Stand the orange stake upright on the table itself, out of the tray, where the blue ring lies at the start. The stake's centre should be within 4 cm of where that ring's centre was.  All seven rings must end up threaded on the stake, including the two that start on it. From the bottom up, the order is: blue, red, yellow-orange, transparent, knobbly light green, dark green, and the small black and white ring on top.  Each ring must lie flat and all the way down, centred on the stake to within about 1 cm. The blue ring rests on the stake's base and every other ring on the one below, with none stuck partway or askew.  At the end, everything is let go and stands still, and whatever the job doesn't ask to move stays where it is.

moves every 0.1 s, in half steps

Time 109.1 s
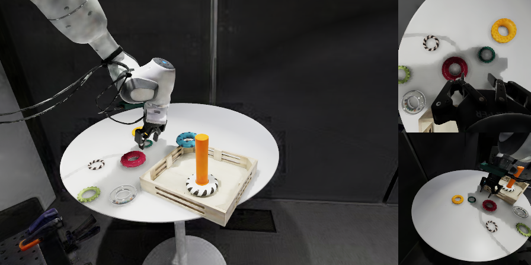C528 R449619446472594519558501582070e413481361

R468494472
R470496473
R468496475
R472492479
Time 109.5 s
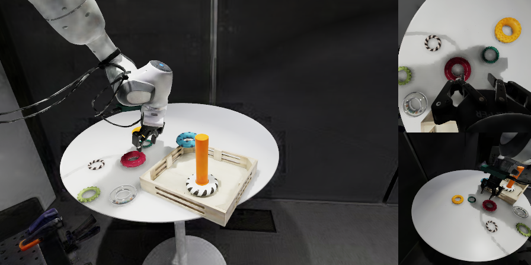C528 R447620445472594519558501581070e413480361

R477490481
R481486485
R484484485
R482484487
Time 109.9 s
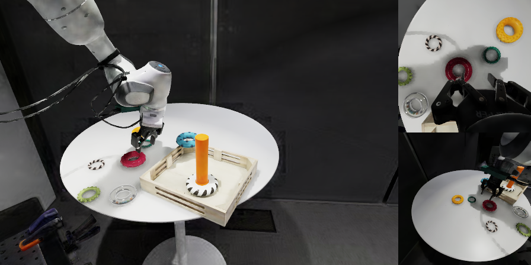C528 R446620444472594519558501581070e413480361

R482484487
R485486487
R489490491
R495494494
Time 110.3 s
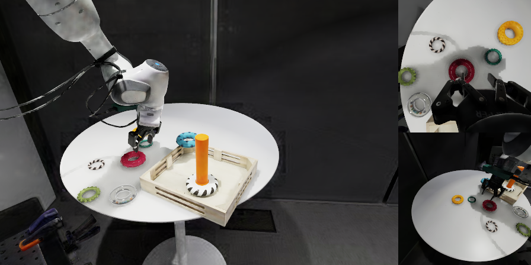C528 R444618443472594519557500582070e412478359

hold
R503504500
R504504502
R506504503
R506504503
R506504503
R506504503
R504504504
R504504504
R503504503
R503504503
R500516506
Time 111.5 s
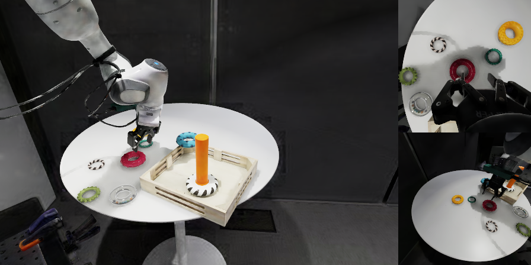C528 R444618442472594519558500582070e411478359

R497528506
R494538508
R488544511
R485544514
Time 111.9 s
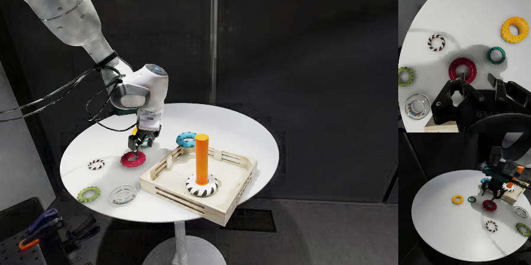C528 R444623442472594519558501582070e412480361

R484542518
R487530515
R491520514
R494510511
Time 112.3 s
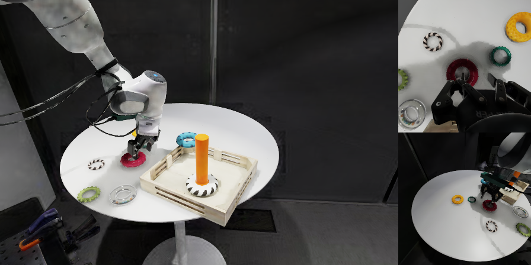C528 R442628443472594518557501582070e413483363

R495504510
R494502508
R494500508
R493500507501500501460
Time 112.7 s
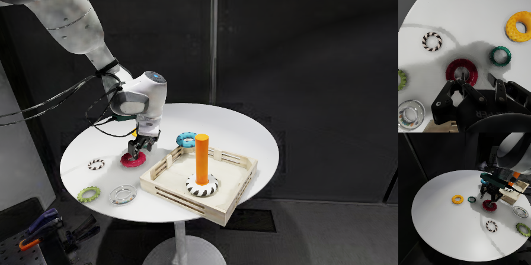C528 R443628443472594519557501582068e413483364

R493500507501500501460
R493502507501500501460
R494502505501500501460
R498502504501500499460
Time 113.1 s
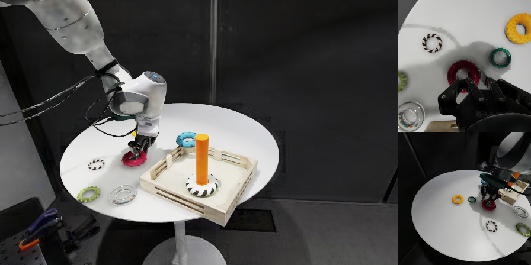C528 R442628444472594519557501582033e413483364

R501500501501500499465
R501478499500500500471
R503456494500500500471
R517432468500500500471
